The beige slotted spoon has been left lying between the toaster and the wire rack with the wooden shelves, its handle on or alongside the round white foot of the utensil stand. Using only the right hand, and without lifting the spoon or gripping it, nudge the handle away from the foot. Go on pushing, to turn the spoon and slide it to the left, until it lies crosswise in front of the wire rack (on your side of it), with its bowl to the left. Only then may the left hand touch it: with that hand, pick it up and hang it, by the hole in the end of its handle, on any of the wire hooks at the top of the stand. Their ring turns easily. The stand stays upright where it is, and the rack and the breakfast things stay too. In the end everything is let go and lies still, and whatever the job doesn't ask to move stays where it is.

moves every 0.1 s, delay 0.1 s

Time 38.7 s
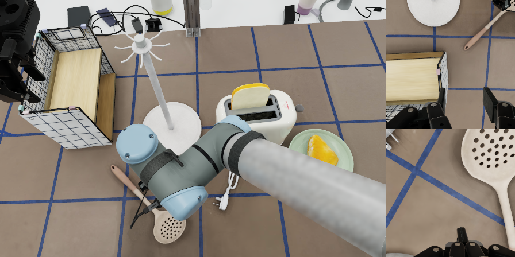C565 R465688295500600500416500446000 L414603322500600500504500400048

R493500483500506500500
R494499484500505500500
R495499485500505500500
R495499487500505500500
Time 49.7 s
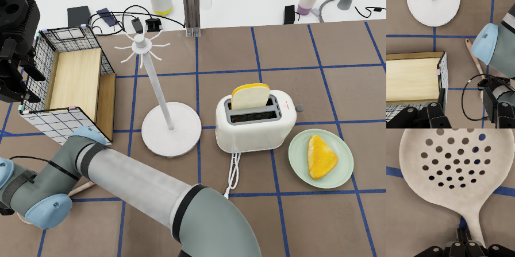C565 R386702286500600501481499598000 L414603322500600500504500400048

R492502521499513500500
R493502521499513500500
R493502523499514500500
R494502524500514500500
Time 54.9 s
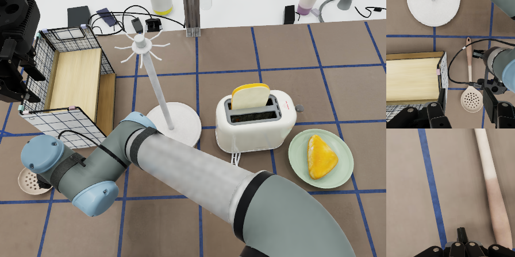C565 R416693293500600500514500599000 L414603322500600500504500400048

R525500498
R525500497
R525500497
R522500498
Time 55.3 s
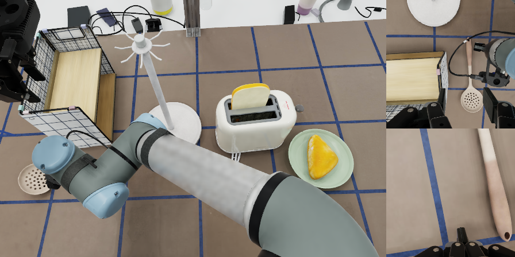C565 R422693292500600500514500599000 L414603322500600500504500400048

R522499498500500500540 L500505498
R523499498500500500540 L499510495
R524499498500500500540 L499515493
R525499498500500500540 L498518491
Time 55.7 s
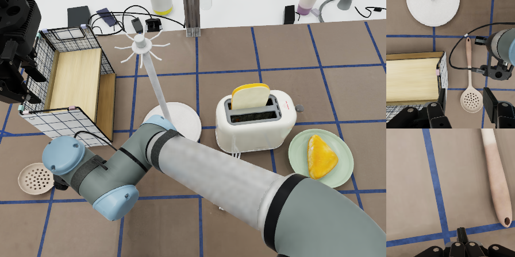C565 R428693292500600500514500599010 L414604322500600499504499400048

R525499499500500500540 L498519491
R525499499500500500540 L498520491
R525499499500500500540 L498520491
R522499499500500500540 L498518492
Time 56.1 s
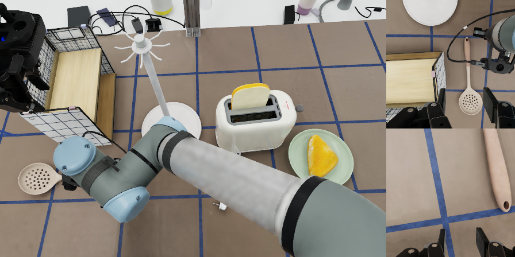C565 R433692291500600500514500599043 L414608320500600499504499400048

R522499499500500500540 L498519491
R522499499500500500529 L498519491
R523499499500500500515 L498520490
R523499499500500500508 L498521490
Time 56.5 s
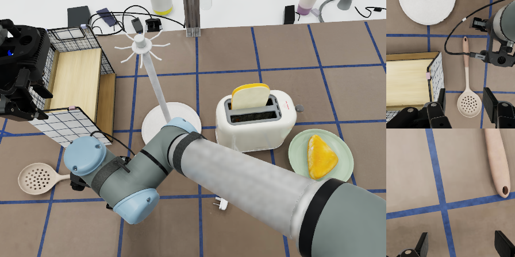C565 R439692291500600500514500599083 L413614317500600499504499400048

R524499499500500500505 L498522490
R524499499 L498522490
R524499499 L498522490
R524498500 L498522490
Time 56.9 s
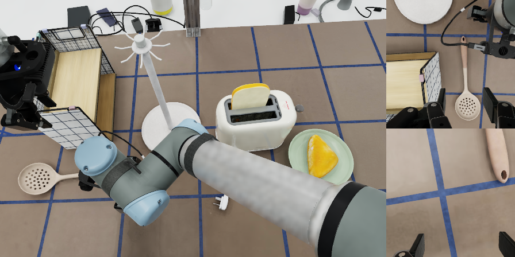C565 R444691291500600500514500599087 L413619315500600500504499400048

R524498500 L498523490
R524498500 L498523491
R524498500 L498523491
R524499500 L498523491
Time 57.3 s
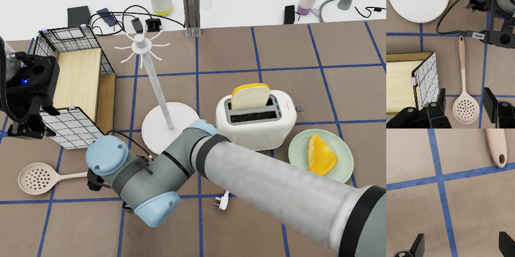C565 R450691291500600500514500599087 L413624313500600500504499400048

R524499500 L498523491
R524499500 L498523491
R524498500 L498523492
R523498499 L498523492
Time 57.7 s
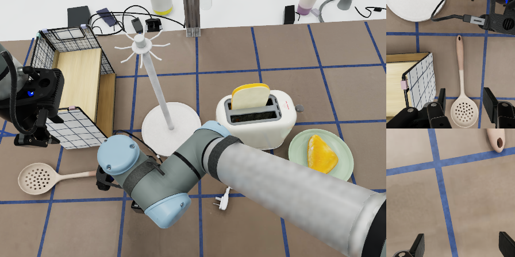C565 R455690291500600500514500599087 L412629311500600500504500400048

R523498499 L498523493
R523498499 L498523493
R524499500 L498524494500499500500
R524499500 L498524494
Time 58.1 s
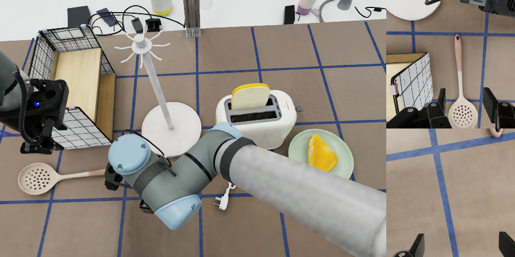C565 R461689291500600500514500599087 L412636309500600500504499400048

R524499500 L498524494
R524499500 L498524494
R524498500 L498524494
R524498499 L498524494
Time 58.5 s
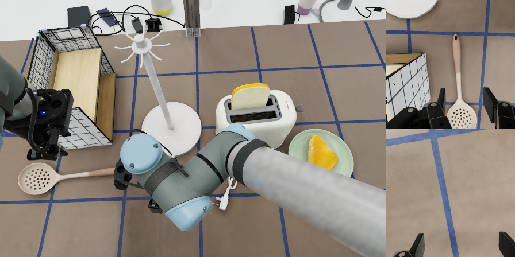C565 R466689291500600500514500599087 L411641308500600499505499400048

R524498499 L498524495
R524498499 L498524496501499500500
R523499500 L498524496
R523499500 L498525496
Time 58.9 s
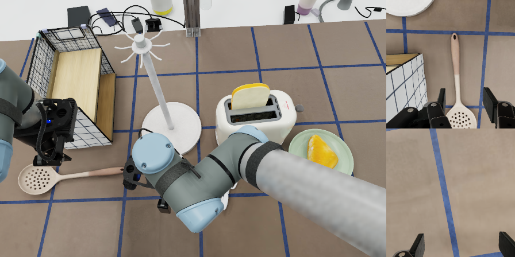C565 R472688291500600500514500599087 L411647306500600500505500400048

R523499500 L498525497
R524499500 L498525497
R524498499 L498525497500499500500
R524498499 L498525497
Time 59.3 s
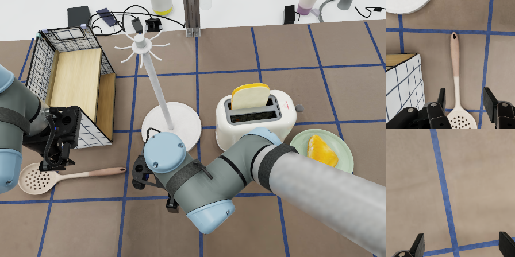C565 R477688291500600500514500599087 L410652306500600500506500400048

R524498499 L498525497
R524498499 L498525498
R524499500 L498525498500499500500
R523499500 L498525498
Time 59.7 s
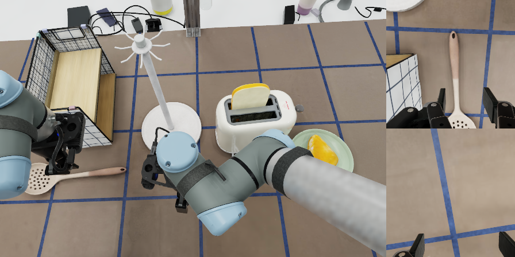C565 R483687291500600500514500599087 L410659305500600500506500400048

R523499500 L498525498
R523499499 L498525499500498500500
R524498499 L498526499
R524498499 L498525499
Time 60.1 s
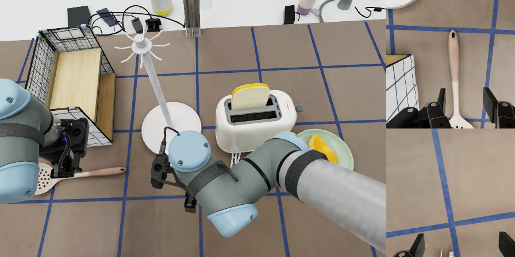C565 R489687291500600500514500599087 L410665305500600500507500400048

R524498499 L498525499
R524499500 L498525499
R523499500 L498525499
R523499500 L498525499500499500500
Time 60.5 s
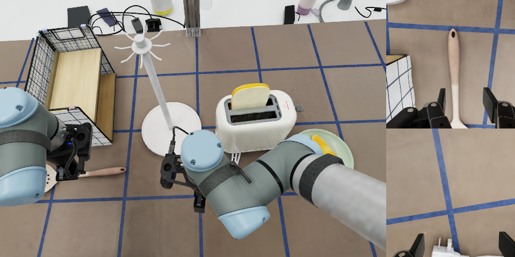C565 R494686290500600500514500599087 L409670305500600500508500400048

R523499499 L498525499
R523498499 L498525499
R523498499 L499524499
R521499499 L499523499500499500500
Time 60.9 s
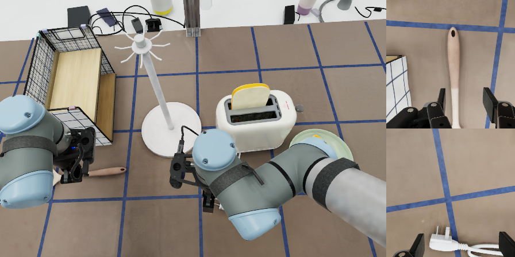C565 R500685291500600500514500599087 L409677304500600500509500400048

R518499499 L499520499
R517500499 L499518499
R515500499 L499516499
R514500499 L499515499499499500500
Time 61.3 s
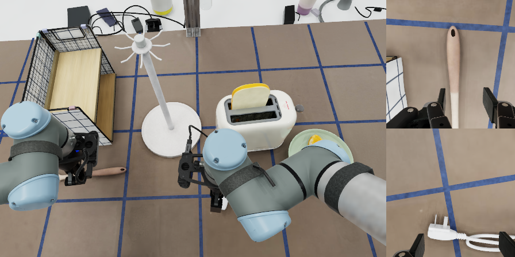C565 R504685290500600501514499599087 L409681304500600500509500400048

R513500499 L499514500
R512500499 L498513500
R511500499 L498512500
R511500499 L498511500
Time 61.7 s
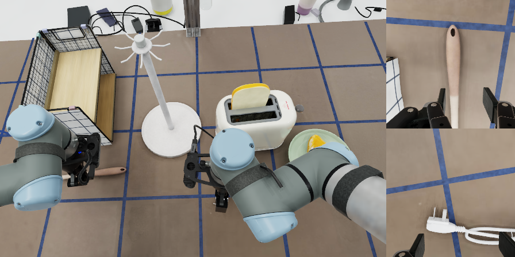C565 R507685290500600501514499599087 L408685304500600500510500400048

R510500499 L499510499
R509500499 L499509499
R508500499 L499508499
R507500499 L499507499500499500500
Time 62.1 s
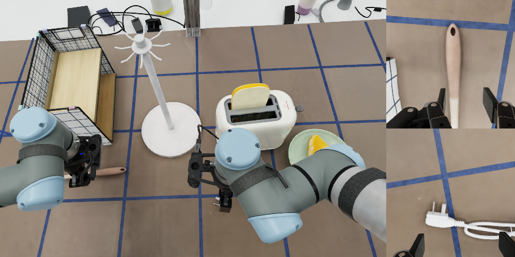C565 R509684290500600501514499599087 L408687304500600499510499400048

R506501499 L499507500
R505501499 L499506500
R505501499 L499506500
R505501499 L499505500
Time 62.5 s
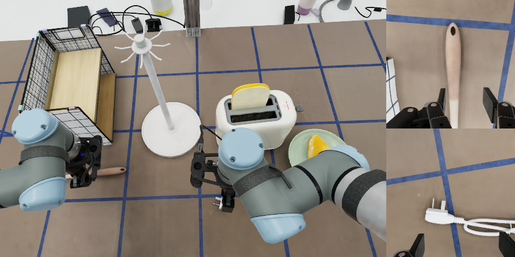C565 R510684290500600500514500599087 L408688304500600500510500401048

R505501500 L499505500
R505501500 L500505500
R504501499 L500505499
R504501499 L500505499
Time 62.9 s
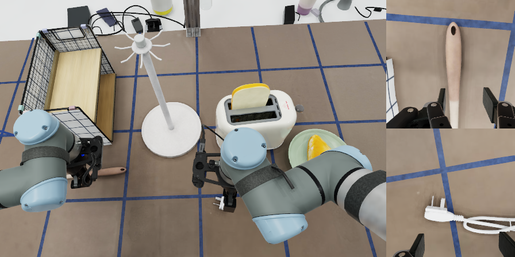C565 R511684290500600501514499599087 L408689304500600500510500401048

R504501499 L500505499
R504500499 L500504500
R504500499 L499504500
R504500499 L499504500
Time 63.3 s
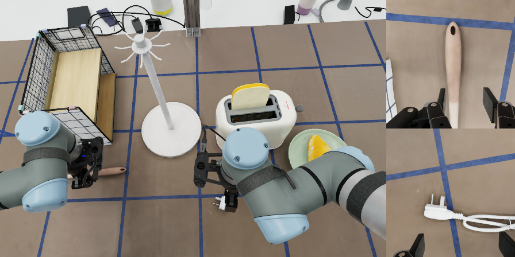C565 R512684290500600501514499599087 L408690304500600500511500401048

R503501499 L499503500
R503501499 L499503500
R502501499 L500502500
R501501499
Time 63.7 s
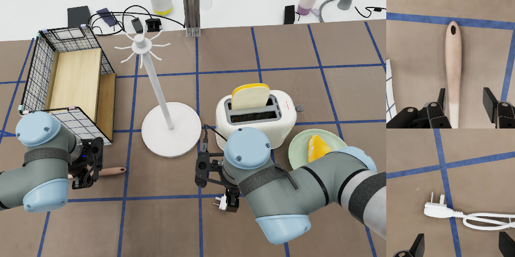C565 R513684290500600500514500599087 L408691304500600500511500401048

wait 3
L500504502
L501508504
L501511506
L501512508
L501512508
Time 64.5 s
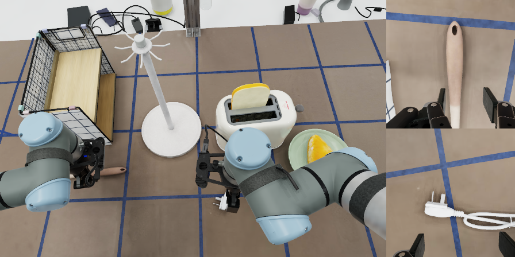C565 R513684290500600500514500599087 L408693305500600499511499401048

L501511509
L501509508
L500509506
L500508504
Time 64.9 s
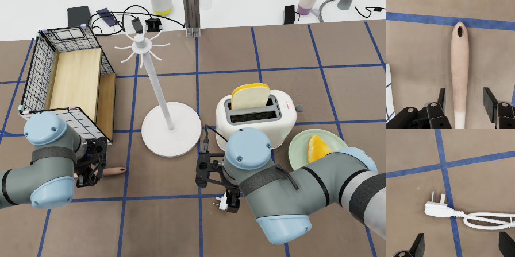C565 R513684290500600500514500599087 L408696307500600499511499401048

L500508503
L500508502
L500507501
L500507500
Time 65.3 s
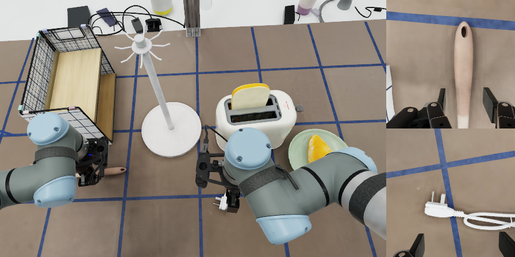C565 R513684290500600500514500599087 L408698307500600500511499401048

L500506500
L500506500
L500505500
L500504500
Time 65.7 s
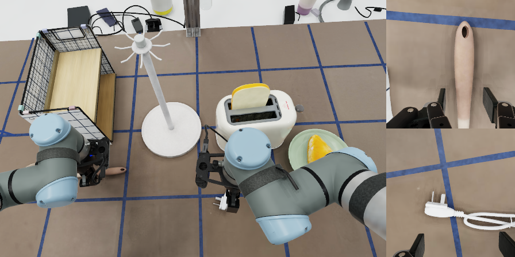C565 R513684290500600500514500599087 L408699307500600500511499401048

L500504500
L499503500
L499504500
L499504500
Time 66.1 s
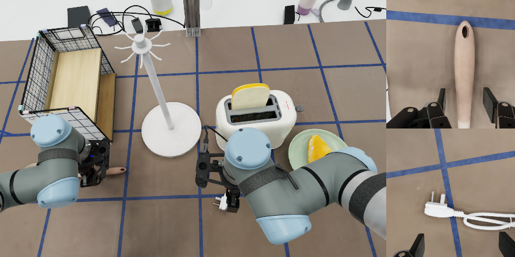C565 R513684290500600500514500599087 L408700307500600500511499401048

L500504500
L500503500
L500502500501500500460
L500501500501500500460
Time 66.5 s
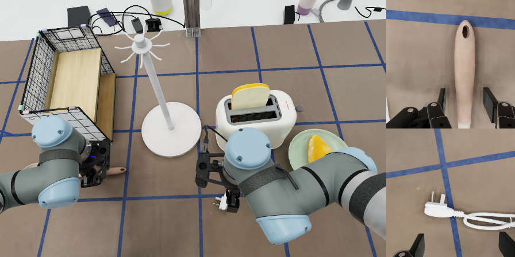C565 R513684290500600500514500599087 L408701307500600500511500401048

L500500500501500500460
hold
L500499500500500500466
L499498500500500500479
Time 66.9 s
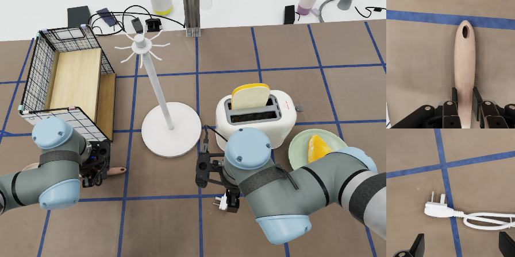C565 R513684290500600500514500599087 L409702307500600500511500401021

L499497500500500500479
L499497500500500500479
L500497501
L500498501
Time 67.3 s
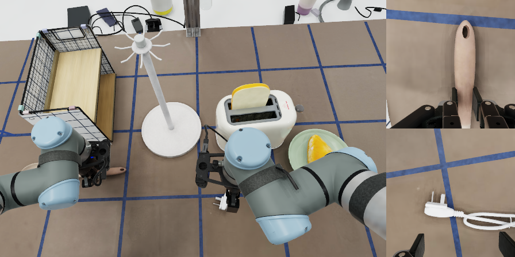C565 R513684290500600500514500599087 L408701307500600500511500401021

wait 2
L501493501501498499490
L503488501503497498490
L504482501504496496490
L505479501506495495490
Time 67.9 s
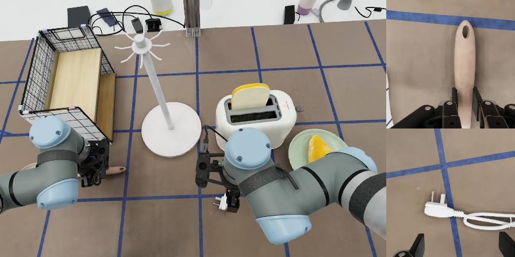C565 R513684290500600500514500599087 L409700307501600501512501401021

L505478500506494495490
L504482500505495496490
L507483501506495495490
L510484502506494494490
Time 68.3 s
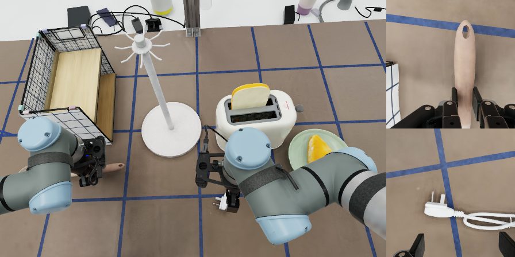C565 R513684290500600500514500599087 L410695308505600506516505401021

L513483503507493493490
L515483504508493493490
L515483504508493493490
L516484504508493493490
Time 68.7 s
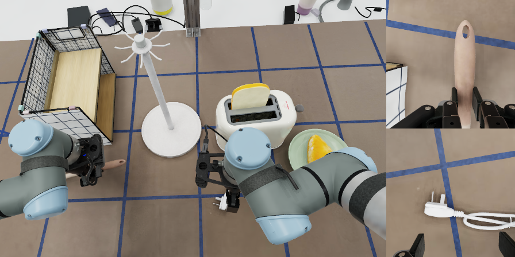C565 R513684290500600500514500599087 L413690309510599513522511403021

L516484504509492492490
L517484504509492492490
L518484505509492492490
L517485504508493493490
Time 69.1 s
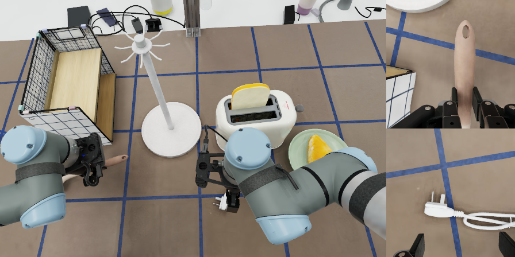C565 R513684290500600500514500599087 L417686310515597521529516406021

L517485504508493493490
L517485504509492492490
L517485505509492492490
L518485505509492492490
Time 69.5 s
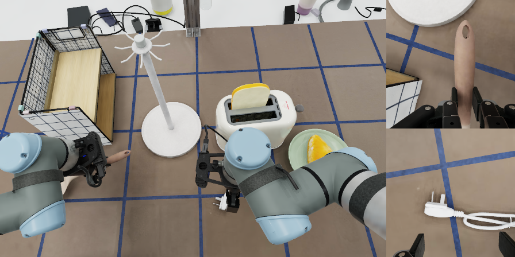C565 R513684290500600500514500599087 L421682311520594529536521409021

L517486504508493493490
L517486504508493493490
L517485504509492492490
L518484504509492492490
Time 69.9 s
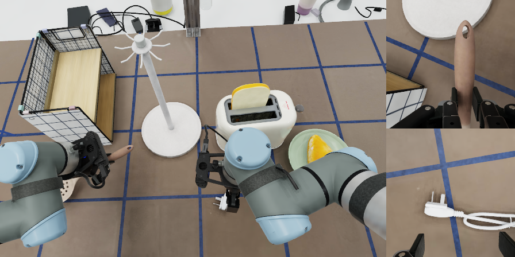C565 R513684290500600500514500599087 L425679312523591536542524413021

L518484505509492492490
L517485504508493493490
L517485504509493493490
L517485504509493492490
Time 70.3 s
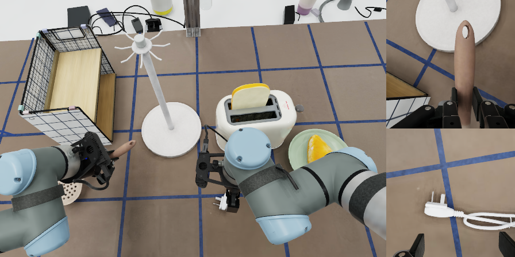C565 R513684290500600500514500599087 L429675313526585545550528418021

L518484504509492492490
L518484505509492492490
L516485504508493492490
L516485504508493492490
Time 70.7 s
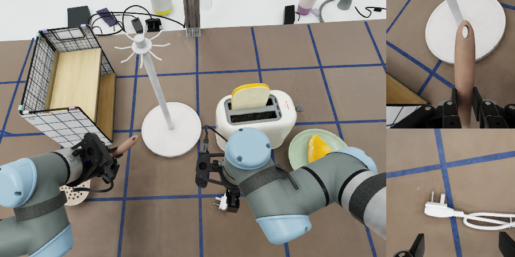C565 R513684290500600500514500599087 L433671314528580553557530424021

L516484504509492492490
L517483504509492492490
L517482504509492492490
L515485503508493493490
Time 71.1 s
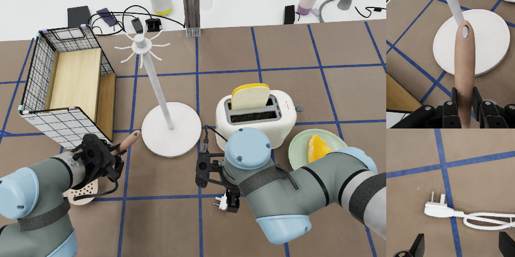C565 R513684290500600500514500599087 L437667316530575560563532429021

L515485504508493493490
L515484504509493492490
L515483504509492492490
L515482504509492491490
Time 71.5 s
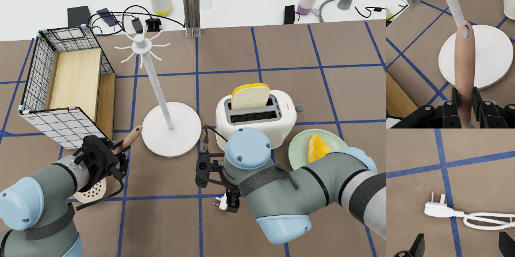C565 R513684290500600500514500599087 L440663317530568567569532436021

L513485503508493493490
L513485503508493493490
L513484503508492492490
L513483504509492492490
